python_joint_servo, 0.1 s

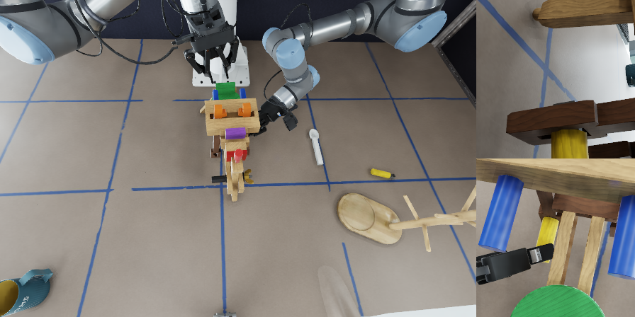R joints 27 -41 115 -111 104 59, 362 -3 285, 10 17 -98, 26 -96 -14, 42. L joints -20 -120 -97 22 77 80, 435 74 77, 50 -76 -42, 8 -44 89, 23. Camera 807 5 703, -41 7 -91, 6 100 5
right.servo_j([0.466, -0.724, 2.004, -1.929, 1.821, 1.035])
right.gripper.move(0.042)
left.servo_j([-0.342, -2.096, -1.695, 0.382, 1.347, 1.395])
left.gripper.move(0.023)

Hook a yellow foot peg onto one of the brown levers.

left.servo_j([-0.333, -2.094, -1.684, 0.366, 1.327, 1.400])
left.gripper.move(0.000)
